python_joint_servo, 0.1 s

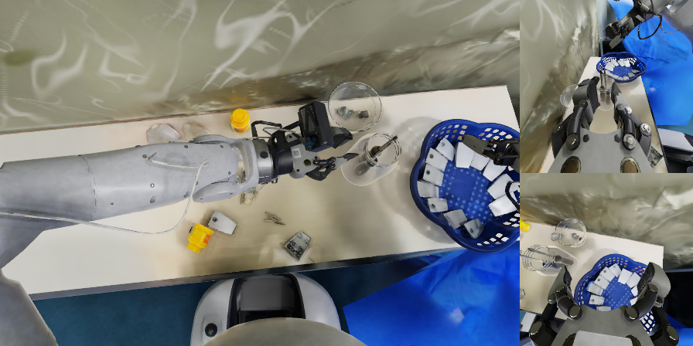R joints -94 -34 127 -117 -20 -9 67, 444 -425 229, 79 21 -58, 27 -96 1, 121. L joints 146 71 -134 -104 -10 -8 35, 398 -136 259, 17 -98 -14, -99 -17 -1, 19. Camera 233 27 797, 22 -1 -97, -2 -100 0
right.servo_j([-1.642, -0.588, 2.209, -2.045, -0.351, -0.151, 1.170])
right.gripper.move(0.121)
left.servo_j([2.542, 1.243, -2.331, -1.824, -0.180, -0.137, 0.608])
left.gripper.move(0.019)

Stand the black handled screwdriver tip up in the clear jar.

finish()
